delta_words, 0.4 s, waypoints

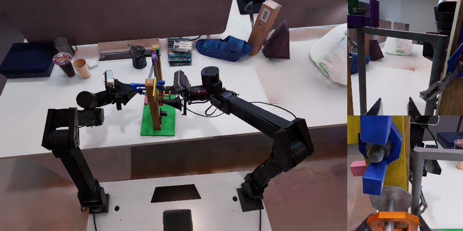R -46 612 458, -98 17 4, 4 0 100, 39. L -161 631 516, 95 -14 27, 25 -13 -96, 22. Camera 863, -2 85 52, 100 2 0

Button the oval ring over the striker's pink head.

R up 2 near 3 ccw 1 close 39 L right 0 tipaway 0 open 1
